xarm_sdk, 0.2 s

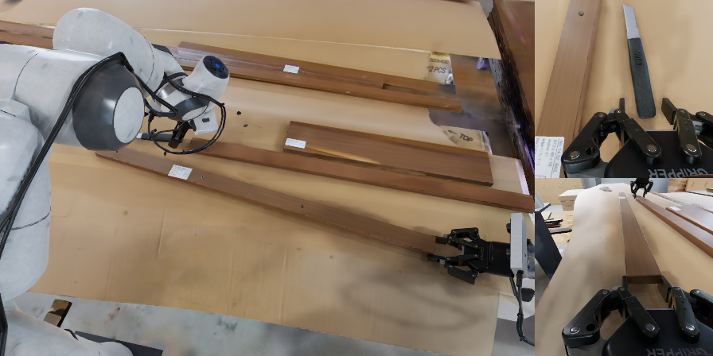R 417 -343 26, 17 92 -36, 98 -19 -4, 48. L 647 403 18, 2 51 -86, 100 -5 0, 58. Camera 6 -20 812, 56 12 -82, 20 -98 -1
right.set_servo_cartesian([416.8, -343.2, 26.0, -174.2, -68.6, 73.5])
right.set_gripper_position(465)
left.set_servo_cartesian([647.1, 403.5, 18.2, -179.8, -30.6, 87.3])
left.set_gripper_position(556)

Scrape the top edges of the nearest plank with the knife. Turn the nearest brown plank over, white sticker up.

right.set_servo_cartesian([412.0, -355.2, 18.7, -179.4, -63.7, 80.4])
right.set_gripper_position(84)
left.set_servo_cartesian([647.1, 403.4, 18.1, -179.9, -30.6, 87.3])
left.set_gripper_position(560)
